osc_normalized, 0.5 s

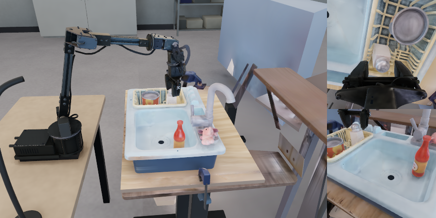R 346 110 131, 2 1 -100, -27 96 1, 45. Camera 256 -690 530, 6 86 -51, 100 -7 0

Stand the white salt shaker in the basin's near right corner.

[0.006, 0.002, -0.015, -0.006, -0.004, -0.003, 1.00]
